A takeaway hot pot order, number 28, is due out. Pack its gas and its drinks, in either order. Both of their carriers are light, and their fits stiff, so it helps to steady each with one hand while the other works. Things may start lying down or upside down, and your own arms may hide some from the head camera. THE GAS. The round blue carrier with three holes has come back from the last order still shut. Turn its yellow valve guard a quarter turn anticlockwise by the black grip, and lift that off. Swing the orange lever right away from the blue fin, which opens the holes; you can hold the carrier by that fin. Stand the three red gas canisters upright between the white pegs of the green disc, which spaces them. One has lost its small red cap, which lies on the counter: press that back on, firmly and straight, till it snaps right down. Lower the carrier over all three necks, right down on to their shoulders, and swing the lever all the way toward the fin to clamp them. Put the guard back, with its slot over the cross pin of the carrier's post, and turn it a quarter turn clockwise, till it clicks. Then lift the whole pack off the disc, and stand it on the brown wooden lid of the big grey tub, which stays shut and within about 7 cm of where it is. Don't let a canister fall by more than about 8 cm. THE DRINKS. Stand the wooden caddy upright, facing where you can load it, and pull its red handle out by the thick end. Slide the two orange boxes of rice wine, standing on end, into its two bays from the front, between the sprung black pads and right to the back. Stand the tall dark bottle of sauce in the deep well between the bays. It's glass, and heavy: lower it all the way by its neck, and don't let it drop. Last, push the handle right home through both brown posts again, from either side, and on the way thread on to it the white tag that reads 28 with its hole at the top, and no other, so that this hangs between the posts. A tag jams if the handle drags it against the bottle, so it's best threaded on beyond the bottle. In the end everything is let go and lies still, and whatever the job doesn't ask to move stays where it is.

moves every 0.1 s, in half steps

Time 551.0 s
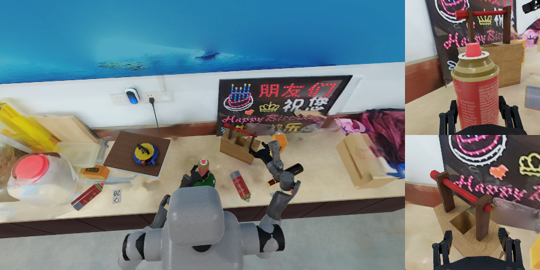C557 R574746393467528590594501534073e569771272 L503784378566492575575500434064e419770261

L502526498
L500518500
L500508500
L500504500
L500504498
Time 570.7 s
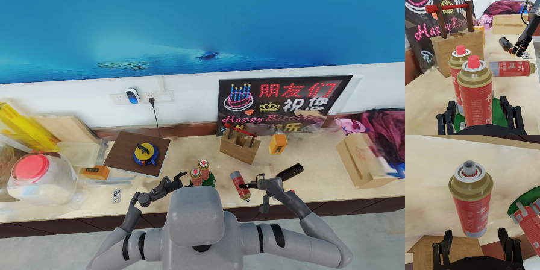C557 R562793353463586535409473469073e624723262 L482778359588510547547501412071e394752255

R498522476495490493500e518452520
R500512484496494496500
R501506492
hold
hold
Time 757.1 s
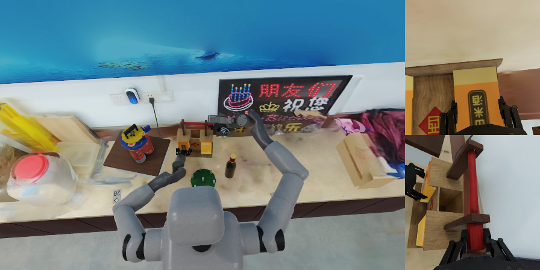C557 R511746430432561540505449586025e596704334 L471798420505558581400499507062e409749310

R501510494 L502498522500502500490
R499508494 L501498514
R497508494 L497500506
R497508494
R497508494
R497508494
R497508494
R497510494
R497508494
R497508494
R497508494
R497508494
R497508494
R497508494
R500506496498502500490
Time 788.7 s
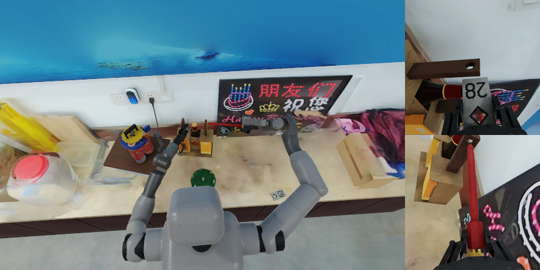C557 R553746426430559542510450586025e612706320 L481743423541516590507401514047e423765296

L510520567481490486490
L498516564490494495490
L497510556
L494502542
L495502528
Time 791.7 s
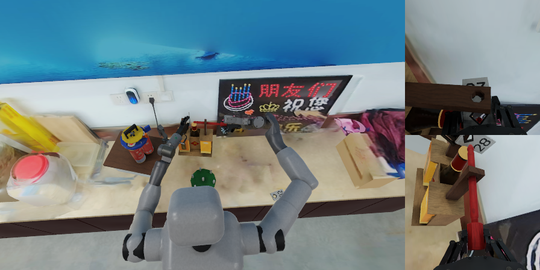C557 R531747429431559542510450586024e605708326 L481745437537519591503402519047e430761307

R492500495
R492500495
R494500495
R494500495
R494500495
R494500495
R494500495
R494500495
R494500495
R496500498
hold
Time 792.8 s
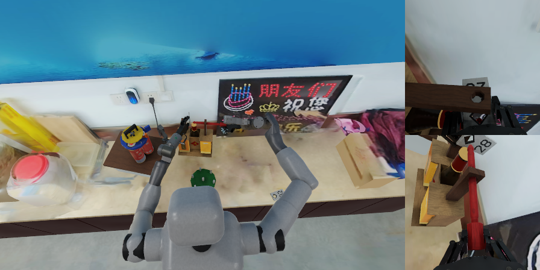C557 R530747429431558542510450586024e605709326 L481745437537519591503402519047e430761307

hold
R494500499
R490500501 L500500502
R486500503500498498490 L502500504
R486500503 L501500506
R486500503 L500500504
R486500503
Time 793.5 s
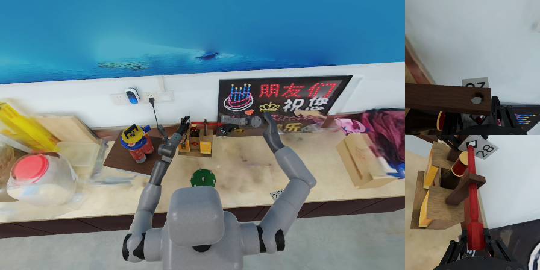C557 R527746429430559541509450586024e604709328 L481745438537519591502402519047e430761307

R485500505
R485500505500498500490
R487502505
R485500505
R482500502
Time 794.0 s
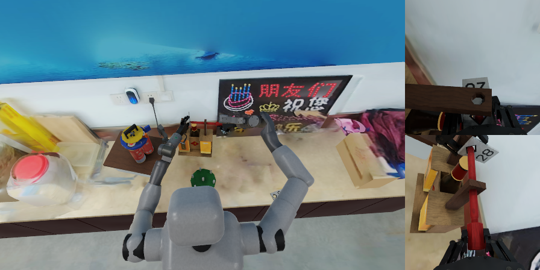C557 R524746430430559541508450586024e602709329 L481746438537519591503402519047e430761307

R480500502
R480500502
R478502504
R476502502
R480502502
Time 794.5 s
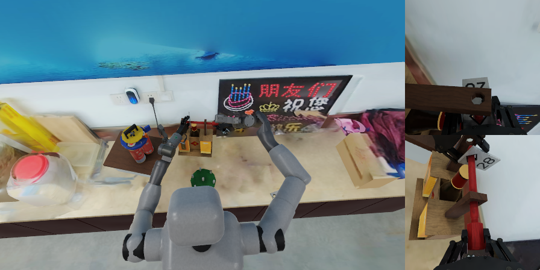C557 R519746431430558541508450586024e599709331 L481746438537519591503402519047e430761307

R490502501
hold
hold
hold
R496500500 L500498500500500500515
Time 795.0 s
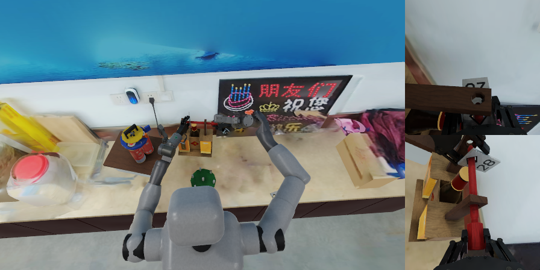C557 R518746431430559541508450586024e599709331 L481746438537519591503402519047e430761307

R492498499500498498490 L500498500500500500515
R488498501 L500498500500500500514
R486500501
R488500501
R490500501
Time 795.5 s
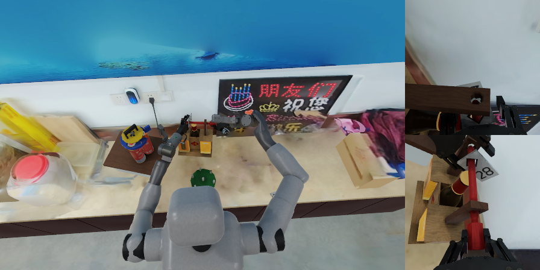C557 R515746431430559540507450586024e598709332 L481745438537519591503402519061e430761307

R494500501 L499498490
L498496478
L494496457
L491492445
L492496439503500514500
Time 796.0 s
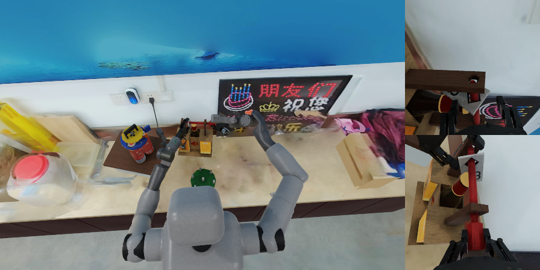C557 R514746431430559540507450586024e597709333 L481743430537519591503402519062e428763303

L492502437505502529500
L496510435508504545500
L494516437511506557500
L497520447514506562500
L494526459516504562500
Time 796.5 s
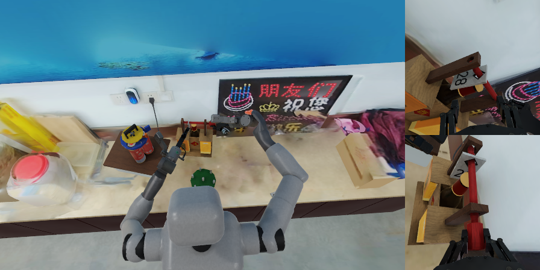C557 R514746431430559540507450586024e597709333 L478745416530524592543410510062e416762296

L495532471516506562500
L492536483518504562500
L490538499518502562500e482492496
L491544507518504560500e492494501
L488550523518502560500
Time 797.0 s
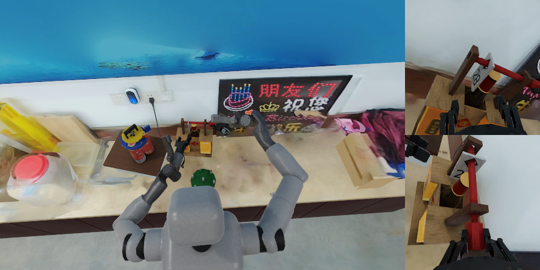C557 R514746431430559540507450586024e597709333 L475753414518520596588452494062e409759296

L485558533516500562500
L486556541515500558500
L483554547513500553500
L487546549508500541500
L493536548503500528500e524500524
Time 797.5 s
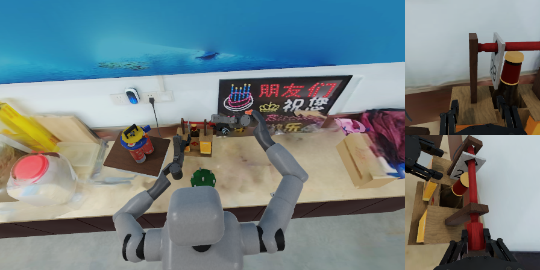C557 R514746431430559540507450586024e597709333 L472764425510514599599496490062e410755302

L499522550503500514500e532504523
L501516554
L498508544
L497504530
L499504514
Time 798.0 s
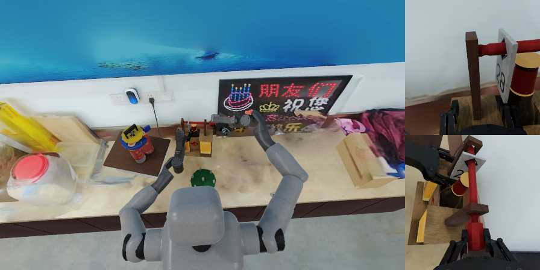C557 R514746431430559540507450586024e597709333 L472767435509513599600500490062e415755307

L499502506
hold
hold
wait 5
L500500500500500500460
L500500500500500500460
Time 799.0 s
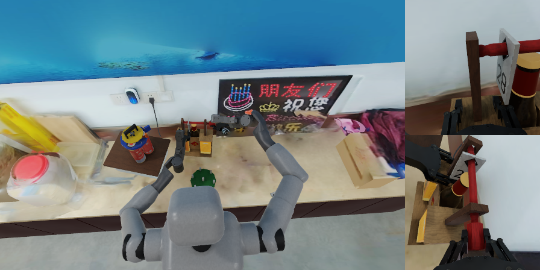C557 R514746431430559540507450586024e597709333 L472767435509513599600500491040e416755308

L500500500500500500460
L500500500500500500469
L500500500500500500481
L502500498500500500489
L502500498500500500489
L502500498500500500489
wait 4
R496498500 L506500499
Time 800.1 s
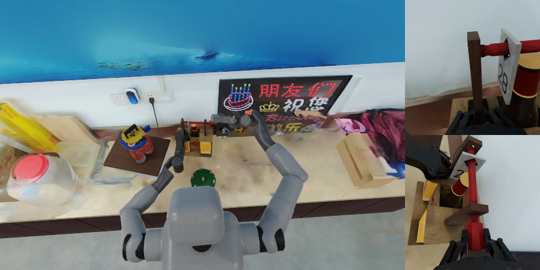C557 R514746431430559540507450586024e597709333 L472767435509513599600500491012e416755308

R490498499 L512500499
R482498498 L516500500
R476498496502496500490 L520498500
R471498493 L520498500
R463498490500494502490 L520498498
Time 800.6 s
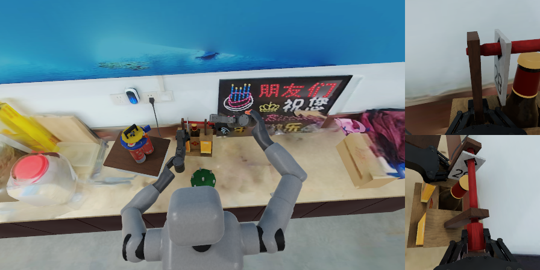C557 R512746432431559541507449586024e596709333 L472767435507513599600501493012e417755308

R465498489 L520498498
R469500489 L518498498
R475498490 L518498498
R475498488500494502490 L518498498
R475498488500494502490 L518498498
R477498488500494502490 L518498498
R477498488500494502490 L518498498
R475498488500494502490 L518498498
R475498488500494502490 L518498498
R477498488 L518498498
R477498488 L520498498
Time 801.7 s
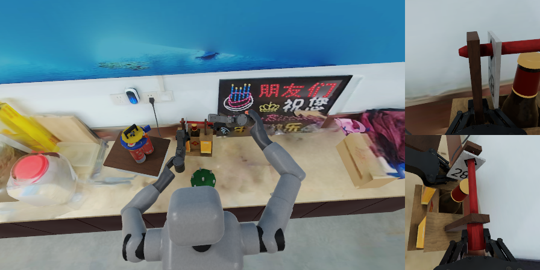C557 R511746432431559541507450586024e595709334 L472767435507514599600501493012e417755308

R477498488 L520498498
R477498488 L518498498
R477498488 L518498496
R477498488 L520498498
R485500492500496500520 L512498499500502498534
R494500497500498500520 L504498500500500500534
R496500498500500500516 L500498500500500500527
L492500503500498500509
L492500503
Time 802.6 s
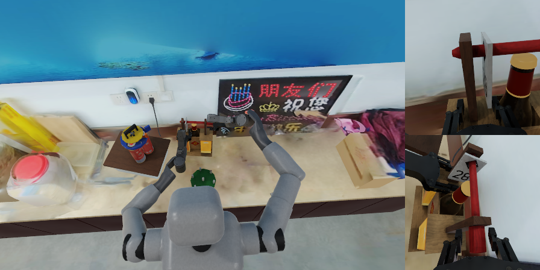C557 R510746432430559540507450586042e595708334 L474767435508513599600500492045e417756308

L492500503
R509494495 L491498491
R515488491 L490498479
R526478484 L494498459
R532470481 L493496445
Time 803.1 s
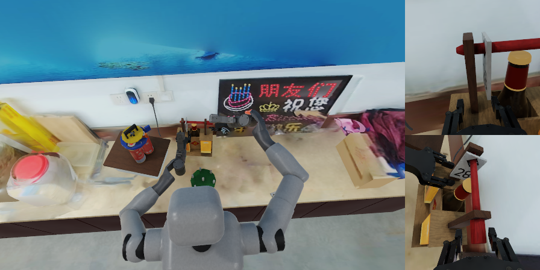C557 R514743429431560540507450586042e598707332 L473766429507513599600500493045e415756305

R523462488 L492486441
R511460493 L489480445
R502454496 L488470437e472510453
R502450500 L485464426e469510447
R500460502 L484470432
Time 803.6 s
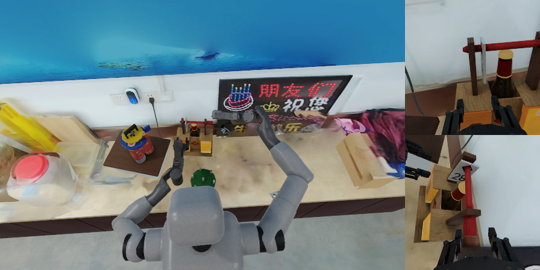C557 R516734428431560540507450586042e600704331 L471759413507513599600500493045e408758295

R500472502 L485476444
R500488500 L492486463
R500494502 L494492475
L495498487
L494500497
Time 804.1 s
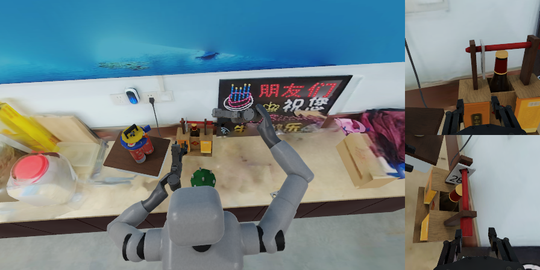C557 R516731428431560541507450586042e600703331 L470755406507513599600500493045e404757291

L496502502
L496502500
L496502500
L496502500
L496502502
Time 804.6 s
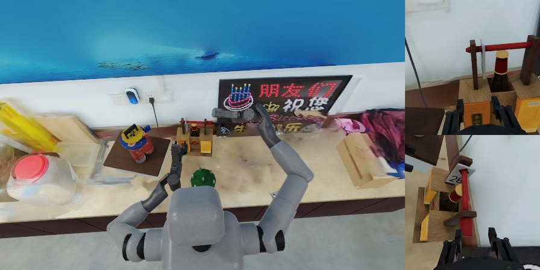C557 R516731428431560540507450586042e600703331 L469755406507513599600500493045e404757291

L496502502
hold
hold
hold
hold
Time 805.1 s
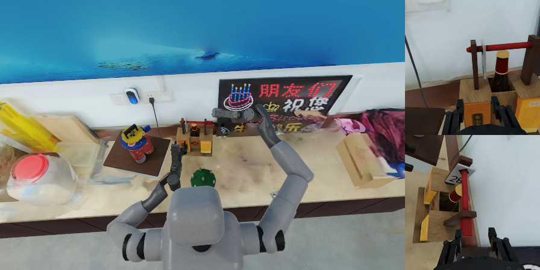C557 R516731428431559540507450586042e600703331 L469755406507513599600500493045e404757291

hold
hold
hold
hold
hold
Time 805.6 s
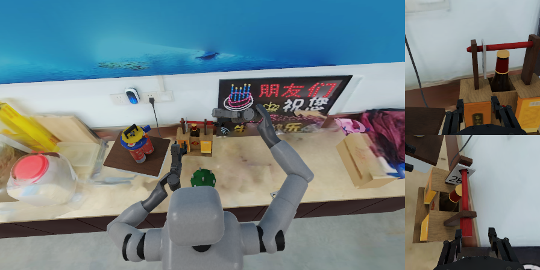C557 R516731428431559540507450586042e600703331 L469755406507513599600500493045e404757291

done
